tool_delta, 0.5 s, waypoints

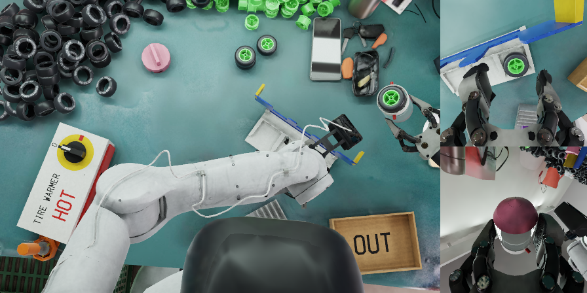R 365 1086 265, -65 15 75, -69 31 -66, 60. L 215 1224 173, 28 94 20, 59 0 -81, 65. Camera 1299, 0 99 17, 100 0 0

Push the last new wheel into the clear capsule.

R500500500500500500459 L484504543500500500501
